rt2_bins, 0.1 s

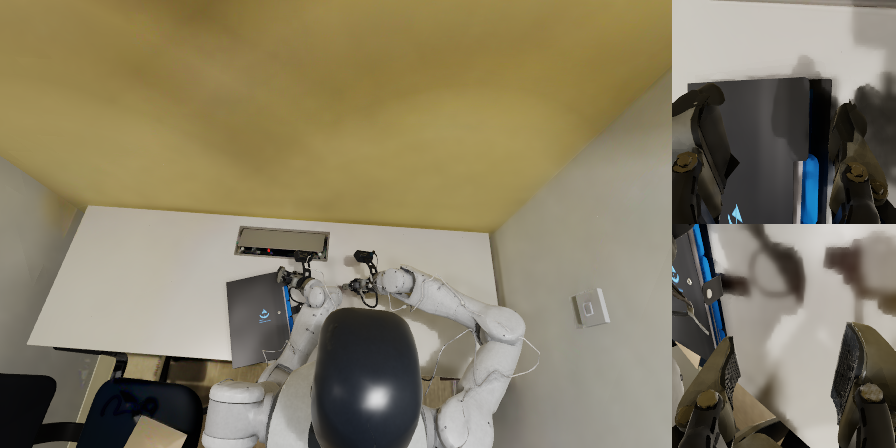R 408 -5 121, 9 64 -77, 20 -76 -61, 59. L 457 251 70, 47 68 -55, 23 -70 -67, 60. Camera 75 31 1362, 43 3 -90, 7 -100 0

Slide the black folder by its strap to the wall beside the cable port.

0 128 128 128 128 128 128 128 128 128 131 128 128 128 127
